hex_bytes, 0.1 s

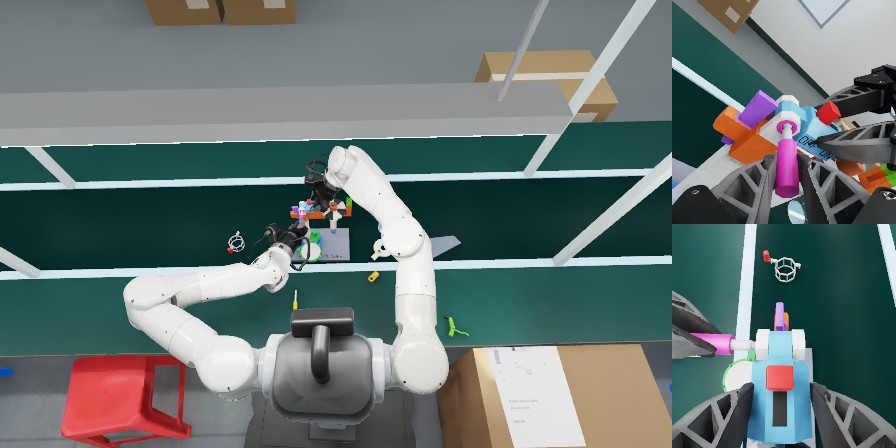R -88 1102 713, -48 88 -2, -2 1 100, 38. L -129 1107 651, 31 33 89, 71 -71 2, 14. Camera 1395, -1 86 50, 100 1 0

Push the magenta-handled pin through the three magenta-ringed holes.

809802807800800800FF98067FD80A800800800FFF
